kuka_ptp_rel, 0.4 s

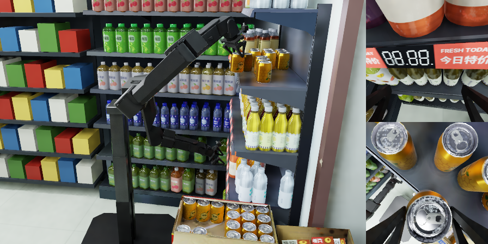R joints -134 20 99 -62 -120 -11 87, 628 -80 105, 40 27 -88, 56 -83 0, 62. L joints 8 -8 -2 66 -2 1 -16, 616 276 -644, 86 9 -51, 0 -98 -18, 99. Torso joints 49. Base. Camera 403 -1657 324, -3 94 -34, 100 3 0

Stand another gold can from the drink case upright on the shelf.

R: PTP_REL {A1 2.55, A2 -5.24, A3 0.33, A4 9.75, A5 0.72, A6 3.81, A7 0.68}
R: GRIP(21.3)
L: GRIP(99.2)
